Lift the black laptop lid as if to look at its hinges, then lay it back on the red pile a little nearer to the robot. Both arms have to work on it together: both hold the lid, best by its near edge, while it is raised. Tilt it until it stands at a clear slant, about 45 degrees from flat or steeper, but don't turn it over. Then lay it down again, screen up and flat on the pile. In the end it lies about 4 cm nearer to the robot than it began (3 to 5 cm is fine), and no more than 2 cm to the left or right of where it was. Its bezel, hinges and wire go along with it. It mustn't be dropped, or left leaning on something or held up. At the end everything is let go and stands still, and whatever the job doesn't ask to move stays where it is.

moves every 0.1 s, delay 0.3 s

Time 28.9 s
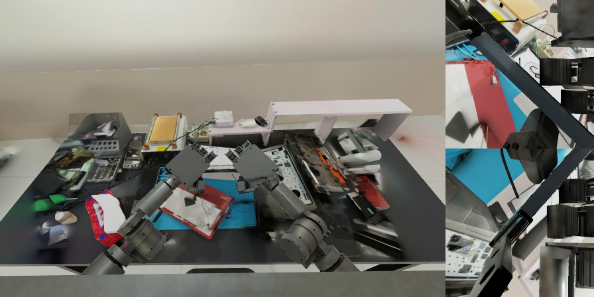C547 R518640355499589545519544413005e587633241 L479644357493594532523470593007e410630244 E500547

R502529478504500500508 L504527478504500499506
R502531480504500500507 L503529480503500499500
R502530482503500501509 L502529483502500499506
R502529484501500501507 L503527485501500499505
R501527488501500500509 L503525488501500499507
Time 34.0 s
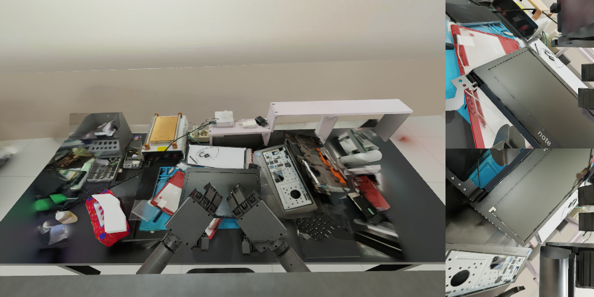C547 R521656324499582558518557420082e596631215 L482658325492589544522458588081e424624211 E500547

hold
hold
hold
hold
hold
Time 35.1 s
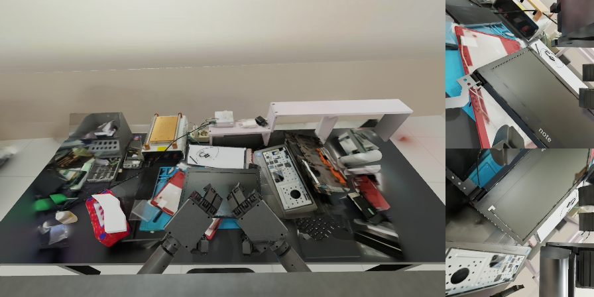C547 R521655323499581558518557420083e596631214 L482658323492590544522459588082e423624209 E500547

done
